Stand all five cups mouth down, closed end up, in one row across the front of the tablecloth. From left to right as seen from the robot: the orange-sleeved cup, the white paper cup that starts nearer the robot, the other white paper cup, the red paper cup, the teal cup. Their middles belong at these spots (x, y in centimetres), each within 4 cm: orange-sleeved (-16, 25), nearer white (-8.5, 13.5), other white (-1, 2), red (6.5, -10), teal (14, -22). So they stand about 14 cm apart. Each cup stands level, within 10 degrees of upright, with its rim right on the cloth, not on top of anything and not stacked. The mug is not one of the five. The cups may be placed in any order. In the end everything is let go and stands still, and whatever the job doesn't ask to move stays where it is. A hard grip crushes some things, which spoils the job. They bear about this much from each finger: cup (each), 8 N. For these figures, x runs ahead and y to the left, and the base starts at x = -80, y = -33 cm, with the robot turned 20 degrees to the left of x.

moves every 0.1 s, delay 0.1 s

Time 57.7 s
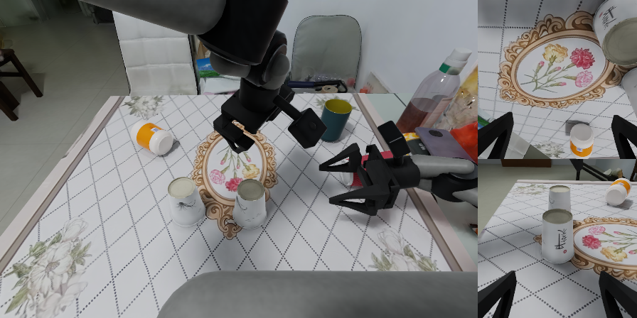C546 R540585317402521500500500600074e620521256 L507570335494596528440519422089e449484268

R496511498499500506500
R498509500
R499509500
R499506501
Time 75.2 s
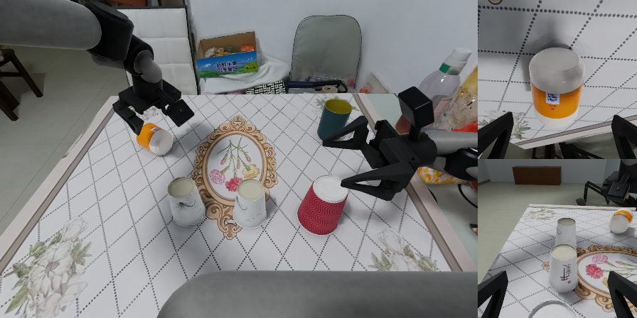C546 R539569317401514493493500600089e619515252 L447587365476596515447500415089e438500278

L499502503
L500500503
L501499503
L501499503
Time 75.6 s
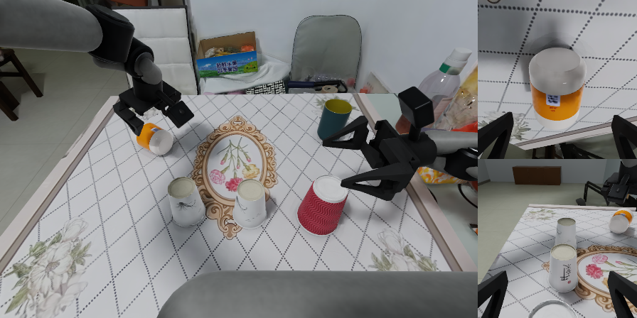C546 R539569317401514493493500600089e619515252 L447588366476596515447500415089e438500279

L502499503
L501499503
L501499502
hold
hold
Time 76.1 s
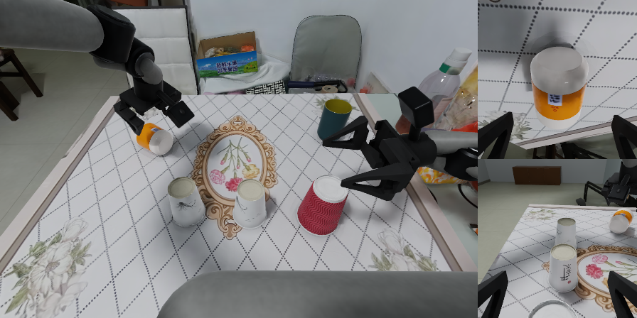C546 R539569317401514493493500600089e619515252 L447588366476596516446501416089e438501280

hold
L499511502499500500495
L498524504499499500495
L496536502499499500495
L496537501
L494532502
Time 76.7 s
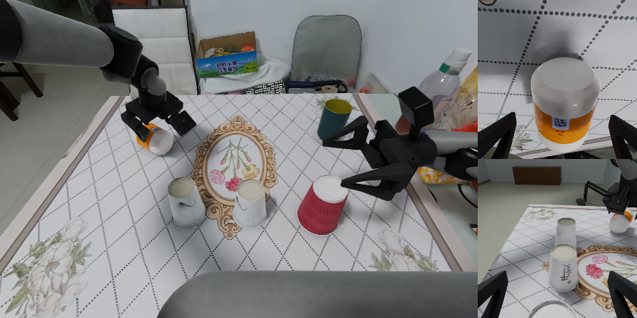C546 R539569317401514493493500600089e619515252 L447597368477596516446501416083e439505283

L494522500
L496514498
L497506499499499501495
L496502500500499501495
